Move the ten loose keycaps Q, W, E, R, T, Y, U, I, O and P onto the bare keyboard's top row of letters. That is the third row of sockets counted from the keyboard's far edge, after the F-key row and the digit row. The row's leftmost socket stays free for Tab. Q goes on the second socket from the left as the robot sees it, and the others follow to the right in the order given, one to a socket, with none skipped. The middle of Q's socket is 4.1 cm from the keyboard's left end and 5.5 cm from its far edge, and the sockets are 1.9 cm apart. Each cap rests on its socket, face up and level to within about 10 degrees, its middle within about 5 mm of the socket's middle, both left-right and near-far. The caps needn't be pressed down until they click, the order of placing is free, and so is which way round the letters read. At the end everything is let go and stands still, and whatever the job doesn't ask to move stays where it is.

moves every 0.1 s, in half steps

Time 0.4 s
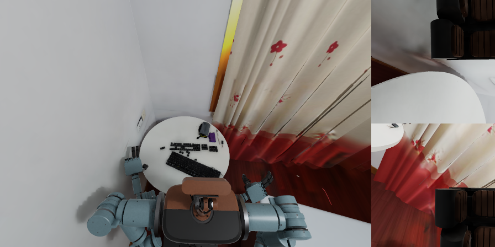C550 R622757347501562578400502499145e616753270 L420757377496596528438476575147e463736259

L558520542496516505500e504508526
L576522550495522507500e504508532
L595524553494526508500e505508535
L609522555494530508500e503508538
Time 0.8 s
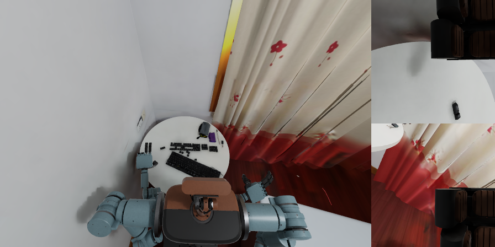C550 R622757347501562578400502499145e616753270 L439763387495597525455476586147e464738266

L624520557495536511500e503508543
L636518554495538511500e505506545
L644518544495540513500e505504545
L653514535496544514500e505502545
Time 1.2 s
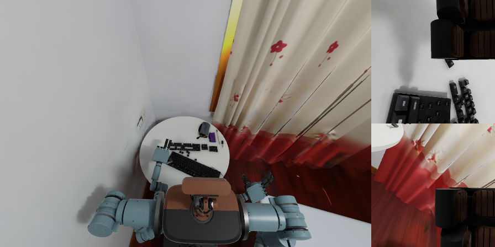C550 R622757347501562578400502499145e616753270 L470767397493597523486476596147e465740275

L651514523497544516500e505500545
L651514512497544516500e505498545
L641514501497544518500e503498543
L630512490497542518500e504496541
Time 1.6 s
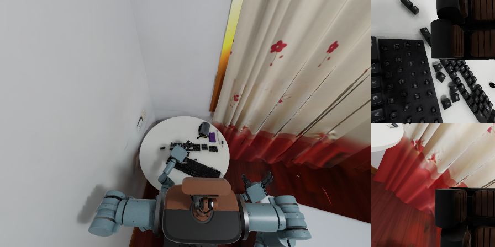C550 R622757347501562578400502499145e616753270 L503771398488597523522480595147e465739284

L611512484499538517500e504494536
L598516479499534517500e504494532
L581514478498530514500e503494528
L558510481500524511500e503494523
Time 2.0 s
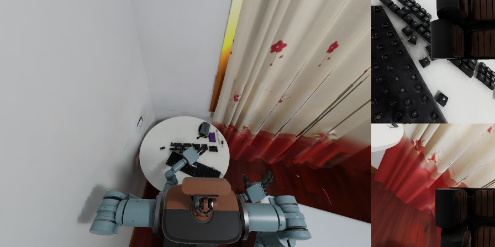C550 R622757347501562578400502499145e616753270 L523775393483595526548485586147e466738290

L540508487501516509500e502496516
L523504492499508506500e501498509
L507500499e500498504
hold
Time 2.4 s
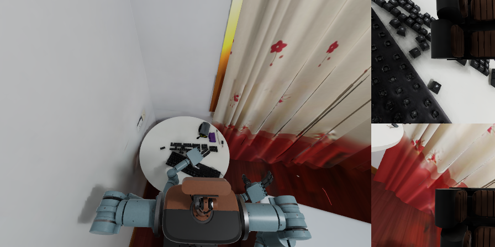C550 R622757347501562578400502499145e616753270 L528775391481595527554487583147e466738292

hold
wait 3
L491518511490488502460
L481538520482478507460
L483530519482476507460e500496511
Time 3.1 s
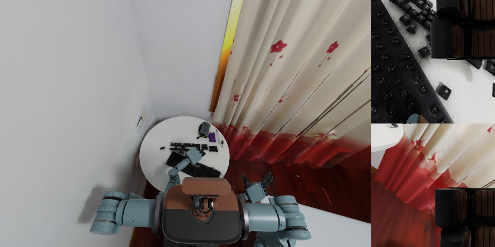C550 R622757347501562578400502499145e616753270 L525780394476596516544496590088e468736293

Re500500500 L492512509490486504460e483510508
L493508510490488504475
L492516509492490503484
L500516504
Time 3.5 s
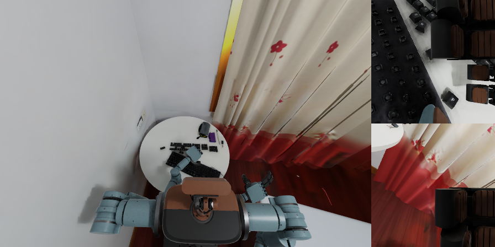C550 R622757347501562578400502499145e616753270 L524783396473596508537503593042e467737295

L500512500e475518509
Le478516506
hold
hold
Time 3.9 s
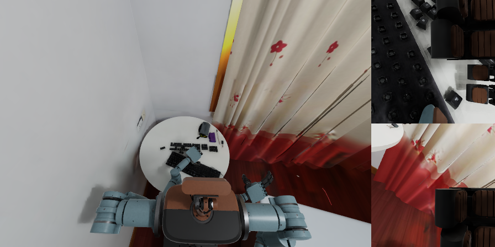C550 R622757347501562578400502499145e616753270 L523785395473596507537503593043e464739295

hold
L493500491500500500496
L486500481
L487502484
L493504486e467522495
